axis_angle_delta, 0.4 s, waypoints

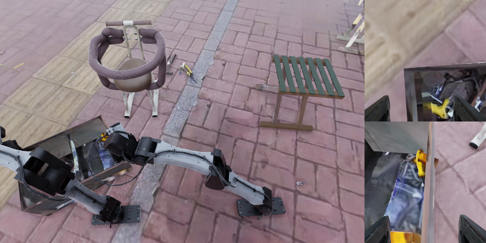R 229 279 219, 59 51 -63, 60 -79 -7, 59. L 207 693 227, 45 18 -87, 40 -92 2, 57. Camera -200 42 978, 57 -3 -82, -5 -100 0

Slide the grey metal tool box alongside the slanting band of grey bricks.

right position: 0.1 0.1 -0.3; rotation: -0.25 -0.79 -0.55 1.5; gripper: 5.8
left position: -0.7 0.5 -0.4; rotation: 0.04 0.60 0.80 2.7; gripper: 5.8
